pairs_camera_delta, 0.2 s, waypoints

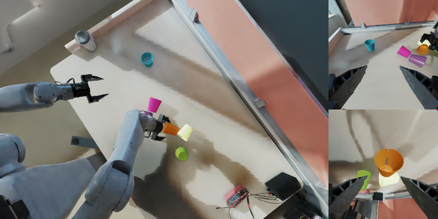R 16 119 905, 58 27 77, 34 -94 7, 82. L -316 -117 824, 75 -23 62, 35 94 -7, 83. Camera 997, 0 -8 -100

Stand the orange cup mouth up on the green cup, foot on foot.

R: position x=-1 y=-5 z=+2 rotation rx=+0.0 ry=-0.5 rz=+1.0 grip=+1
